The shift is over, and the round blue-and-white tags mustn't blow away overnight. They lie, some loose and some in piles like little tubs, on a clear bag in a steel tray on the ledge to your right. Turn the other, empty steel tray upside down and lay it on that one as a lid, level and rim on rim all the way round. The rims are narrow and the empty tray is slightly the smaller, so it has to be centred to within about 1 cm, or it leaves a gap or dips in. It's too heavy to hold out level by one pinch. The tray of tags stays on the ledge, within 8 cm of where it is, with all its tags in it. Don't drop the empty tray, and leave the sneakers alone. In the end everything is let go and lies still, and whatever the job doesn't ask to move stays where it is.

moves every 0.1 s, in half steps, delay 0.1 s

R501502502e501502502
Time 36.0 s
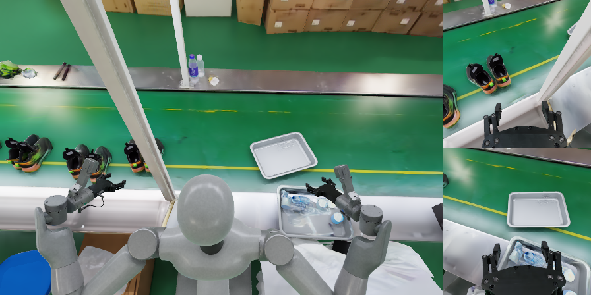C558 R597727352471558576593501536071e596735241 L390731358536560572591497458071e382731246

R502506506502498499500e501506504
R505512514504496499500e504512510
R506520522504494499500e506518516
R508526527503494497500e509522522
R506532534506490498500e510526526
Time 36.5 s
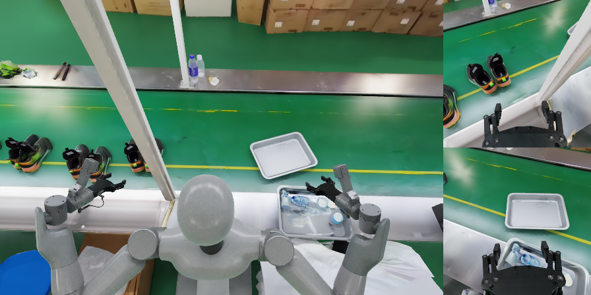C558 R598730355470557576592498538071e597738243 L390731358536560572591497458071e382731246

R502538541507488496500e511530530
R497544545506486495500e512530535
R492548552506482492500e513530542
R485554556506480489500e514532546
R478558560507478486500e514530549
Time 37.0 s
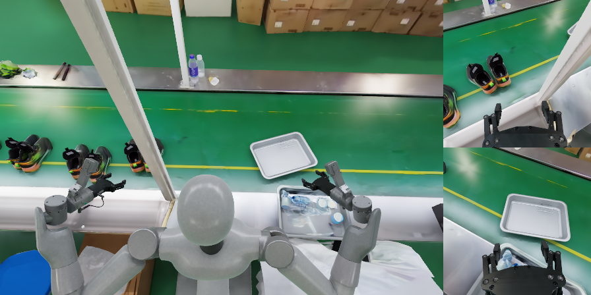C558 R599740365465555575587491548071e599744250 L390731358536560572591497458071e382731246

R471560560505476485500e515528553
R463564561503472482500e515524556
R457564560503470479500e515520559
R452564558503468476500e512518559
R451566554503466473500e512514559
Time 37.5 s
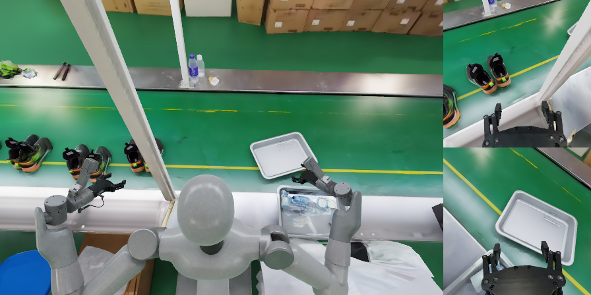C558 R590759382457560567569473568071e603751265 L390731358536560572591497458071e382731246

R452566548503466470500e510508557
R451566541502464469500e512504556
R454564535502464469500e512498556
R463562530501464467500e512496553
R470560524498464467500e511492552
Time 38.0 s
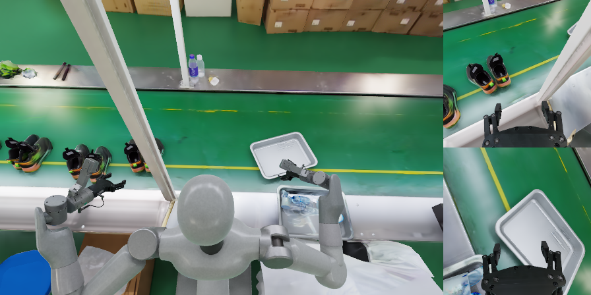C558 R579777393457572555533456584071e606753279 L390731358536560572591497458071e382731246

R476556518498466467500e510490547
R485552513499468469500e509488540
R492548509498470470500e506488534
R500544506497474473500e506488532
R501536504497478476500e506488524
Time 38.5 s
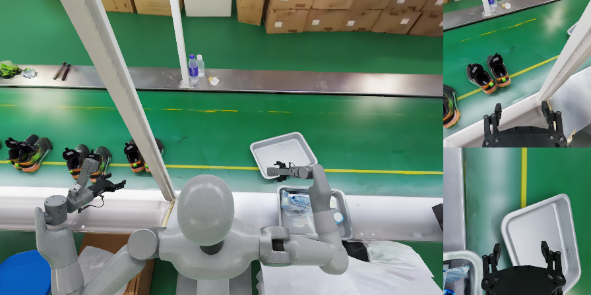C558 R575791396464583543497453588071e608751289 L390731358536560572591497458071e382731246

R505532503499480477500e506488522
R507524502498484483500e505490517
R507516502498490489500e502492511
R506508500499494493500e501496507
R504504499e501498502
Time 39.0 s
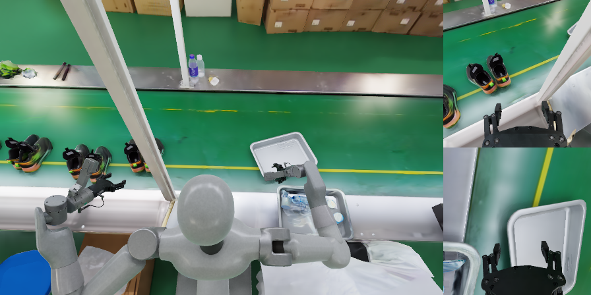C558 R576798397473589536474457587071e609748294 L390731358536560572591497458071e382731246

hold
hold
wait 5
R498512501499500498463
R498524501496500498463
R496528501497500500475e508482509
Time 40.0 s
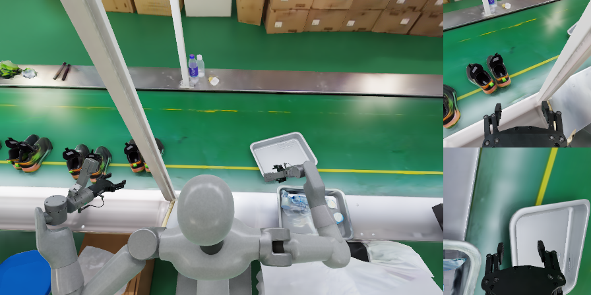C558 R576801396475590535473459587050e609748295 L390731358536560572591497458071e382731246

R497526503497500500493e514472509
R502528499495500497500
R497526503
R494526505
R494526505497500500500e503490513
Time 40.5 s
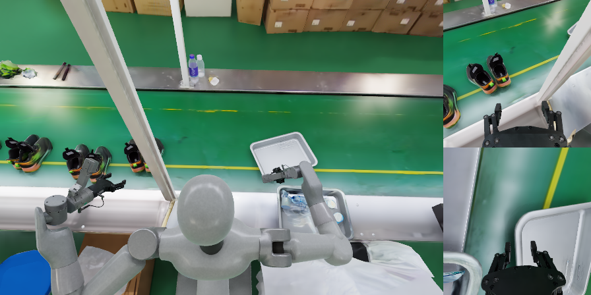C558 R576808397476591532472461588035e609746297 L390731358536560572591497458071e382731246

R493522504e505484514
R500516506
R497516505
R492516507
R494512505e501494510
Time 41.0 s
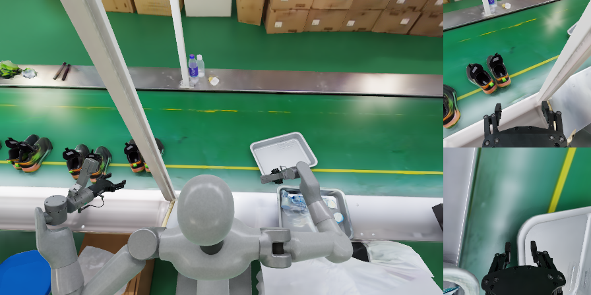C558 R575813398476592531472463588035e609745299 L390731358536560572591497458071e382731246

R494510505e505488509
R500504503500500500465
R498500501500500500465
R498498501500500500478
R500498500500500500487
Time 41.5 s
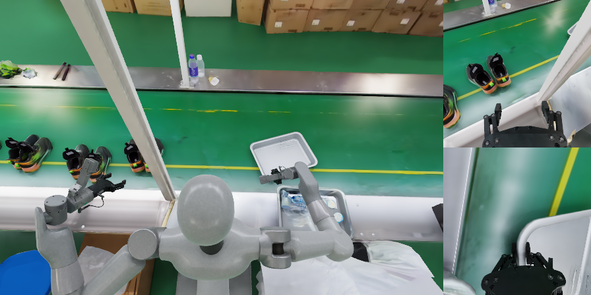C558 R574815398476592531472463588014e610745300 L390731358536560572591497458071e382731246

R500498500500500500487
R498498501500500500486
R494498502
R487498503500504500490
R477498507501508502490
R468498506501508502490
R468500506500508500490
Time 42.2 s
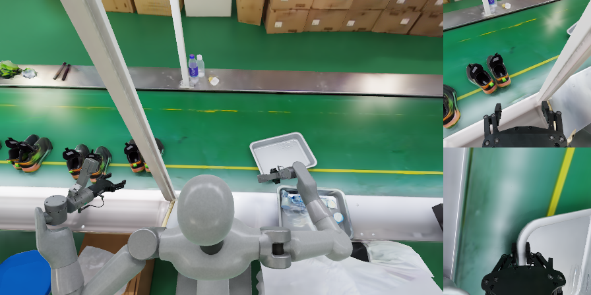C558 R572815399477592532476463590014e609746301 L390731358536560572591497458071e382731246

R466498506498506501490e496500514
R463498506500506503490e499498514
R463498503501506502490
R461498505500506503490
R461498505501506504490
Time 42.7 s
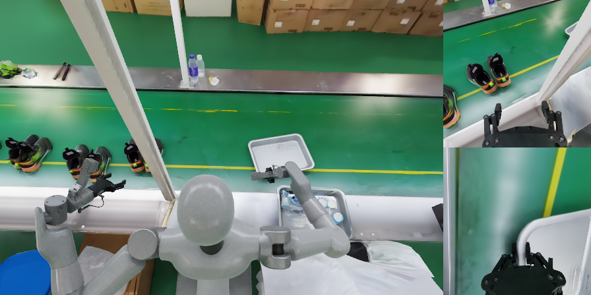C558 R566815401480592534483463591014e608747304 L390731358536560572591497458071e382731246

R461498505501506504490
R463500503501504504490
R463498503501504507490e496500511
R460498503501504507490e498498513
R463498500500504506490
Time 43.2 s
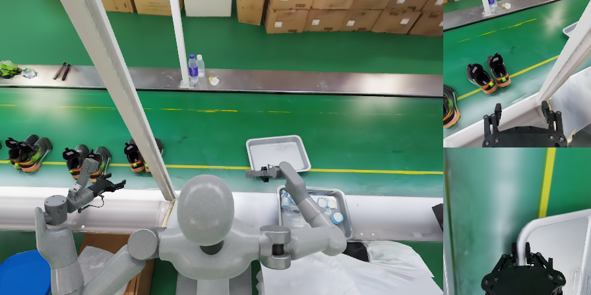C558 R558815402479591536490462592014e606749306 L390731358536560572591497458071e382731246

R460498500500504506490
R459498502500504506490
R460500500501502507490
R460498500501502507490
R459498499500504506490
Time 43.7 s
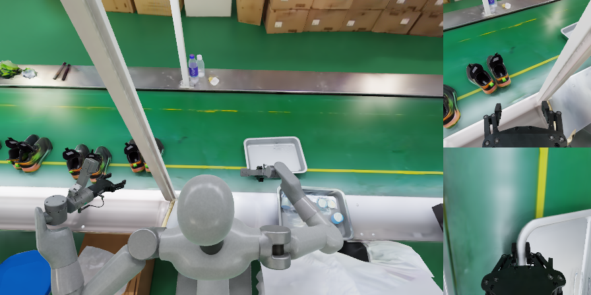C558 R552815403478590537496461592014e604751308 L390731358536560572591497458071e382731246

R458498497501502507490
R460498497502502506490e495504507
R460500497501502507490e494504508
R460498497500502506490
R459498496501502507490
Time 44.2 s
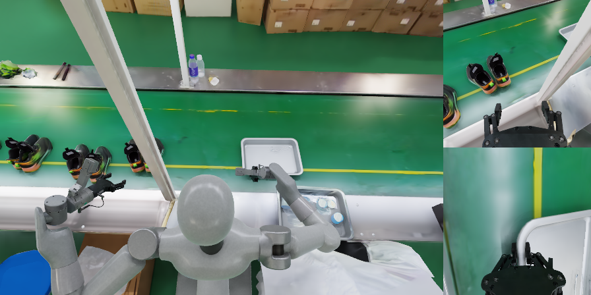C558 R544815404476589539502460592014e602753309 L390731358536560572591497458071e382731246

R458498494501500507490
R459498493501500507490
R459498493501500507490
R459500493501500507490
R458500492501500507490
